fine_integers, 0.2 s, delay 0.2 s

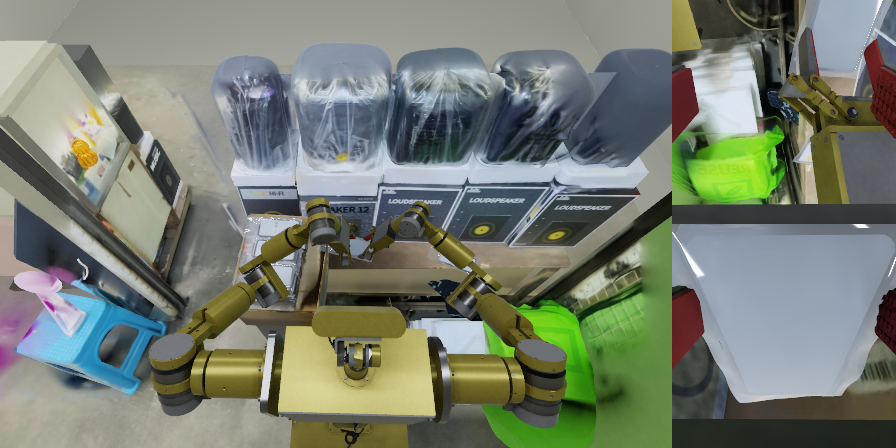R 526 -44 213, 7 48 -87, -96 27 7, 79. L 438 2 360, 14 -27 -95, 99 -4 16, 80. Camera -128 23 1432, 53 3 -85, 2 -100 -2
52565,-4424,21328,-16348,21945,5008,7867,43833,160,35993,20678,19434,-1197,8045

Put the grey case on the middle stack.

45497,-5596,33645,-18320,20074,5177,6443,43832,157,35996,20682,19429,-1194,8271
